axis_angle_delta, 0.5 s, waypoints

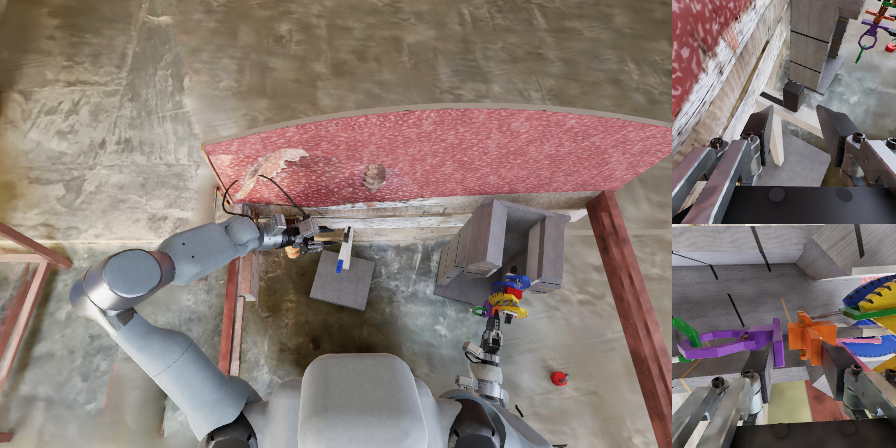R 290 -474 297, 97 -25 5, -5 1 100, 38. L 489 31 469, 21 -79 -57, -97 -26 0, 38. Camera 53 30 1549, 40 -1 -91, -1 -100 0

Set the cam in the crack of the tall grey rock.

right position: 1.5 -0.5 0.0; rotation: -0.95 -0.14 0.28 0.3; gripper: 3.4
left position: 0.0 0.0 0.0; gripper: 3.6
